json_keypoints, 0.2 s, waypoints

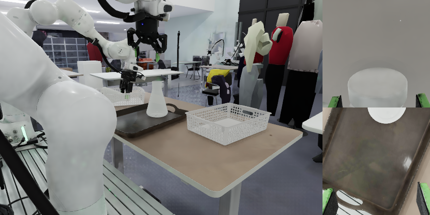R 381 -167 294, 30 40 -87, 54 -82 -19, 74. L 556 308 34, -16 4 -99, -17 -99 -1, 68. Camera -128 -839 331, 63 73 -27, 76 -65 0
{"right": {"points": [344.6, -214.6, 397.4, 355.6, -128.3, 302.5, 405.9, -205.2, 284.5]}, "left": {"points": [575.8, 303.8, 152.6, 548.7, 264.7, 33.9, 563.5, 351.8, 34.7]}}

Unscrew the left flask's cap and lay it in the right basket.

{"right": {"points": [344.6, -214.8, 397.4, 355.4, -128.1, 302.5, 406.0, -205.5, 284.4]}, "left": {"points": [574.4, 304.2, 144.8, 547.2, 264.9, 26.3, 562.2, 351.6, 26.8]}}
